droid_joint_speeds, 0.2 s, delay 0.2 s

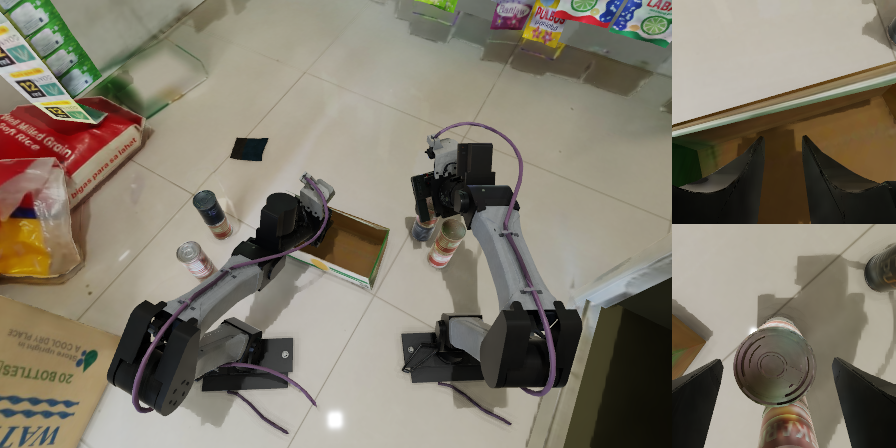R joints -2 67 54 -38 -11 -14, 296 -212 153, 63 18 -76, 27 -96 0, 83. L joints -28 65 28 12 12 6, 286 40 121, 68 -61 -41, -67 -74 -1, 27. Camera -158 19 900, 48 0 -88, -3 -100 -2

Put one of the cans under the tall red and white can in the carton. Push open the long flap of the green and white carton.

[0.00, 0.00, 0.00, 0.00, -0.01, 0.00, 0.06, 0.00, 0.00, 0.01, 0.00, 0.00, 0.00, 0.70]
